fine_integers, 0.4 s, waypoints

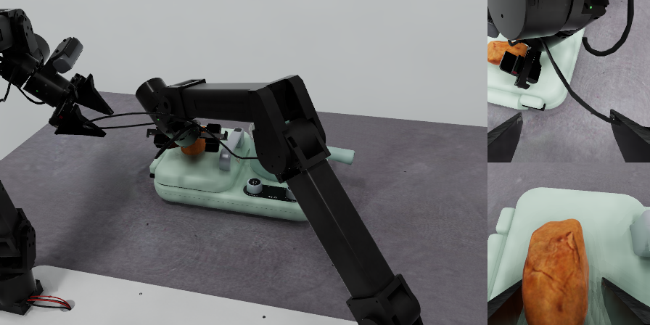R 402 117 113, 73 3 -69, 6 -100 1, 63. L 257 247 227, 26 -69 -67, -96 -27 -9, 74. Camera -416 -185 615, 82 19 -54, 22 -97 0
40211,11714,11278,-28721,-945,-12414,6337,25694,24666,22718,19945,-15741,9668,7425

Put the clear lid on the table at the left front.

35780,10339,15946,-28732,-1259,-12204,6992,25694,24665,22722,19936,-15759,9666,7442
